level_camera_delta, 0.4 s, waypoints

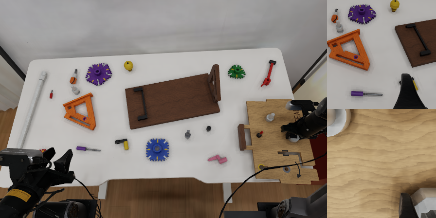R 429 811 250, -1 100 -1, 100 1 -5, 34. L -297 548 132, 11 59 80, 99 -6 -9, 43. Camera 873, -5 91 41, 100 6 0

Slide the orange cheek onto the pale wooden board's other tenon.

R486405502513502497466 L503503606494495491495
